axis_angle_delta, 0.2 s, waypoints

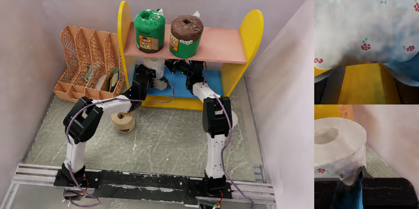R 587 -61 205, 54 84 4, 84 -54 1, 0. L 529 48 191, 97 -16 -16, -18 -12 -98, 55. Camera -127 -50 933, 52 1 -85, 7 -100 2

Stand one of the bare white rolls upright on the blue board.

right position: -1.1 -1.5 1.2; rotation: -0.16 -0.48 0.86 3.0
left position: -1.2 1.6 1.0; rotation: -0.33 -0.22 0.92 1.1; gripper: 5.5
